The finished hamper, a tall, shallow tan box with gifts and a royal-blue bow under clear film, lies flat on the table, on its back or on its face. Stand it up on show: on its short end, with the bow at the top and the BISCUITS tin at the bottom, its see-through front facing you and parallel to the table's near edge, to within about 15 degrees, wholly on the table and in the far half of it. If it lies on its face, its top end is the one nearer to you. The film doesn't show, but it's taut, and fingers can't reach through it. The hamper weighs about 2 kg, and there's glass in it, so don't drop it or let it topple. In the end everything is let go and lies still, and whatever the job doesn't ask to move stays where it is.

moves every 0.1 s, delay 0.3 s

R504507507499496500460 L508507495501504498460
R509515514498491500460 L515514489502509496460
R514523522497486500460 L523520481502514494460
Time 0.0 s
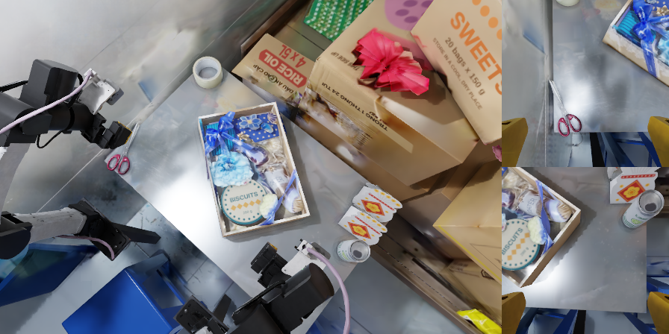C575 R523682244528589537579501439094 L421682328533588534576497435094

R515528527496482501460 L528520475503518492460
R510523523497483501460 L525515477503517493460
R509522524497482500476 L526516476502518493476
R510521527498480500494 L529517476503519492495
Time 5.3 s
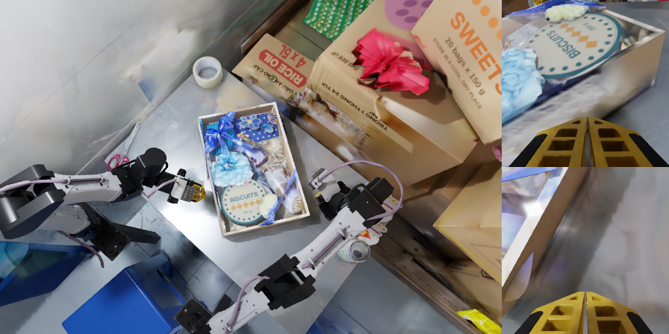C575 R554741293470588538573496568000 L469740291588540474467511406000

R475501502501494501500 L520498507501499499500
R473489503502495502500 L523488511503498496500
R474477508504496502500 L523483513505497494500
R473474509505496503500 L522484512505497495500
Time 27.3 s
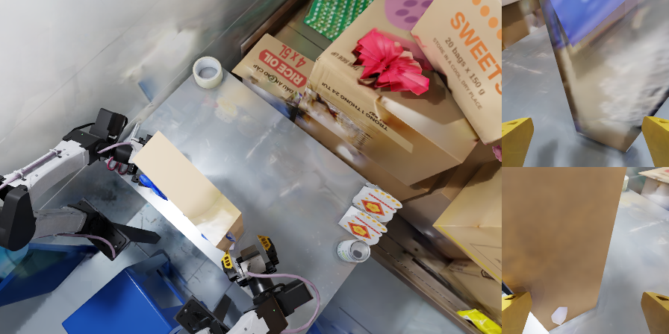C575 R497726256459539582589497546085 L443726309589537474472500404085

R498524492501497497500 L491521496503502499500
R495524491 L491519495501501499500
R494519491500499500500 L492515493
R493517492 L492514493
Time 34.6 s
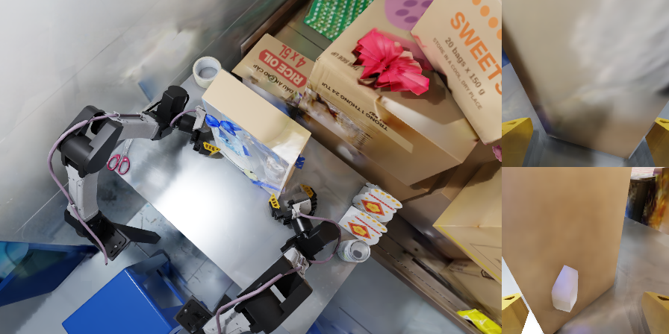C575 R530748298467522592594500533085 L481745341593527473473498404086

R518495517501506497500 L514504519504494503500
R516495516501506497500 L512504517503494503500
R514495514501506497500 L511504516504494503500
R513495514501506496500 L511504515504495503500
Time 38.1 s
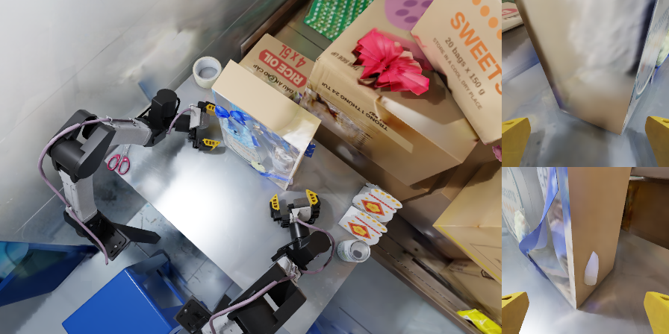C575 R532743293488521597599496513091 L478741346596529499497505400092

R480473473501510502500 L474475464496495498500
R483482478501507502500 L479484467496499499500
R484488482500505502500 L483491469495501499500
R485491484500503502500 L486494470496503499500
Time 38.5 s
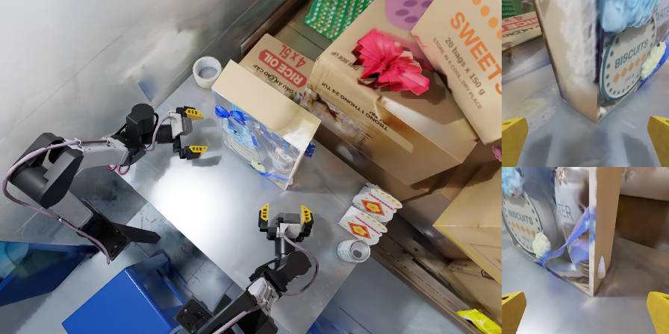C575 R526732283505521598600497495093 L467731338594529516516502401094

R486491486 L487497471496504500500
R487493488 L489498472496505500500
R488495489 L490498474497505499500
R489496490 L491500475496505499500
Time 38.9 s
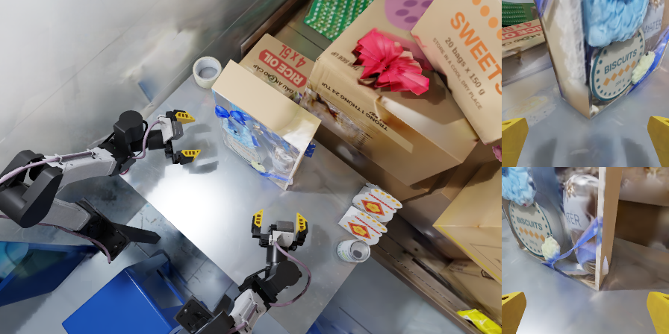C575 R522728278510521597600498490093 L463726334594528521521501402094

R489496490 L491501474496505500500
R490496490 L491501475496505500500
R490497490 L492500475497506499500
R492499492 L494503478497506499500
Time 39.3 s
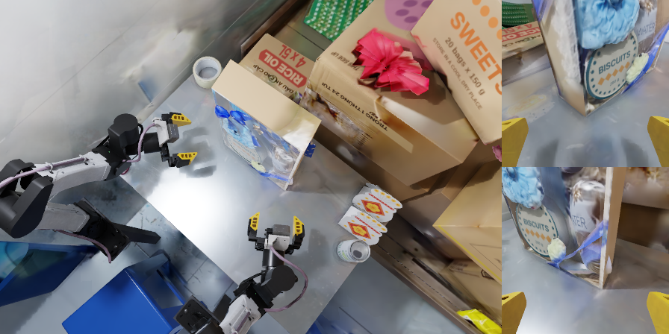C575 R519726276510521597599497490093 L461724331594528521522501402094

R494500494 L495505479496506500500
R495501495 L495506480496506500500
R495501495 L496505480496506500500
R495501495 L496504481496506499500
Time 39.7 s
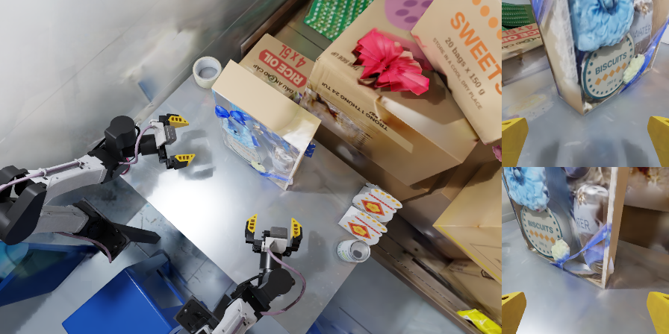C575 R518724274510521597599497490093 L460723330594528522522501403094

R495501495 L496504481496506499500
R496500496 L497503483497506499500
R498500497 L499502488498505499500
L500501492499503499500
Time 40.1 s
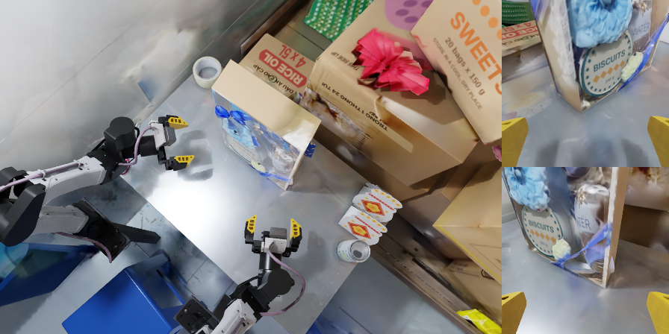C575 R517725274510521597599498490093 L459723328593529521522500402094

L500500496
hold
hold
hold
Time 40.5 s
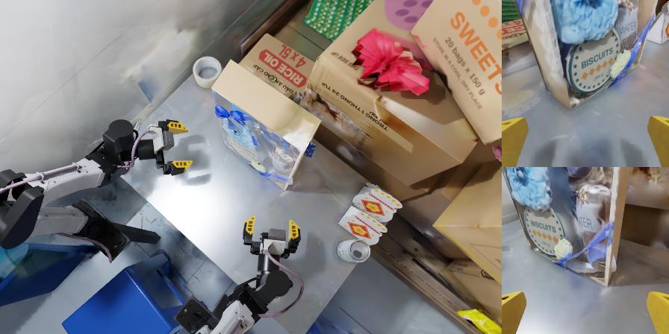C575 R516725273510521597599499490093 L459724325594528517518498402094

hold
hold
hold
hold
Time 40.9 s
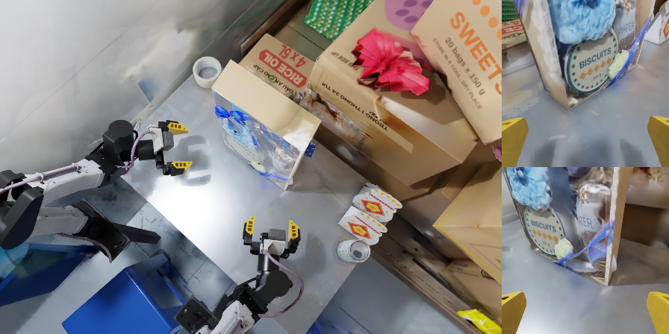C575 R516725273510521597599499490093 L459724325595528516517497402094

hold
hold
hold
hold
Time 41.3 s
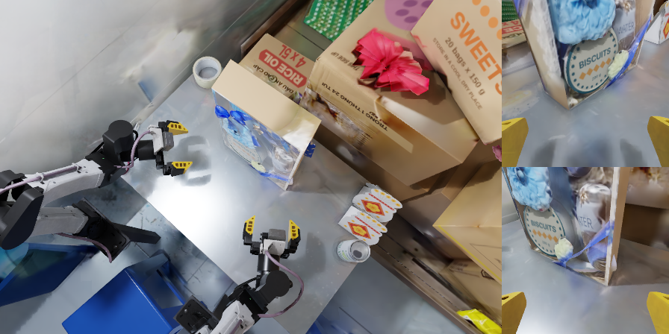C575 R516725273510521597599499490093 L459724324595528516517497402094

hold
hold
hold
hold
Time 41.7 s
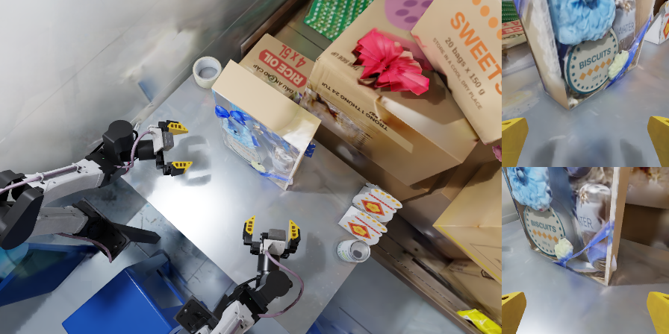C575 R516725273510521597599499490093 L459724324595528516517498402094

done
